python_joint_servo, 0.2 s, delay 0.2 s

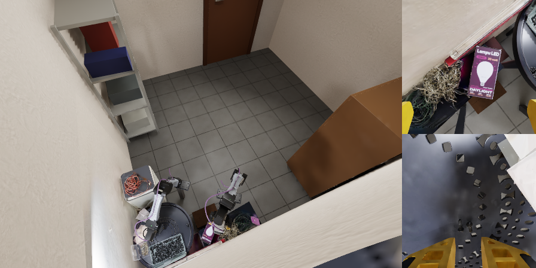R joints -4 116 85 -59 0 15, 372 -260 34, -1 0 -100, -33 -94 0, 18. L joints -16 79 98 -83 -7 -13, 281 172 297, 46 0 -89, -1 -100 0, 93. Camera 448 92 1635, -52 -13 -85, -24 97 0
right.servo_j([-0.077, 2.031, 1.482, -1.035, 0.002, 0.258])
right.gripper.move(0.018)
left.servo_j([-0.277, 1.373, 1.713, -1.444, -0.123, -0.233])
left.gripper.move(0.093)

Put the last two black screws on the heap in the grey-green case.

right.servo_j([-0.077, 2.048, 1.442, -0.957, 0.003, 0.252])
right.gripper.move(0.019)
